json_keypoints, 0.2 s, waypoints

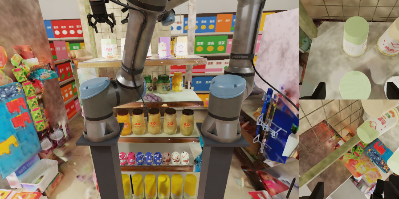R 465 219 248, 36 87 -35, -65 -4 -76, 87. L 417 320 163, 49 3 -87, 6 -100 0, 87. Camera -565 2 112, 93 6 -36, 5 -100 -3
{"right": {"points": [422.5, 115.4, 289.5, 500.1, 221.4, 288.2, 430.8, 217.1, 206.9]}, "left": {"points": [358.9, 316.0, 267.2, 420.8, 266.2, 162.5, 413.9, 373.5, 162.6]}}

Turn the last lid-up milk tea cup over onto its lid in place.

{"right": {"points": [422.5, 113.6, 299.3, 500.3, 219.7, 298.4, 430.6, 215.5, 216.5]}, "left": {"points": [359.7, 316.9, 283.2, 421.4, 267.3, 178.3, 414.6, 374.3, 178.5]}}
